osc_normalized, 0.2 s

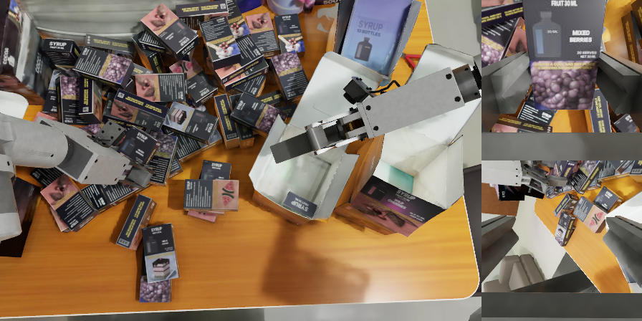R 505 -161 251, -14 78 -61, 37 -53 -77, 74. L 534 88 100, 20 -14 -97, -55 -84 1, 51. Camera 353 -82 728, 28 -3 -96, -2 -100 2

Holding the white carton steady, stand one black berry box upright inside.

[0.000, 0.000, 0.000, 0.000, 0.000, 0.000, -1.00, -0.083, -0.657, 0.342, -0.164, -0.413, -0.656, -0.19]
